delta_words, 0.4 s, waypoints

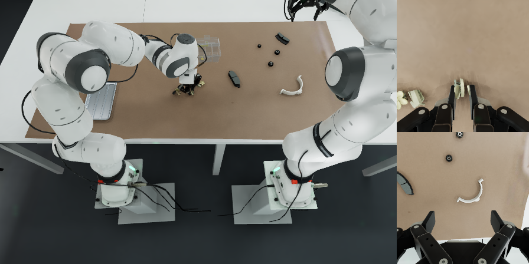R 418 650 819, 6 100 -6, 100 -6 -4, 87. L -58 974 703, 0 100 0, -78 0 -62, 20. Camera 987, -2 90 43, 100 2 0

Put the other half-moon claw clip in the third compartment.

L right 1 up 35 away 1 cw 1 close 20
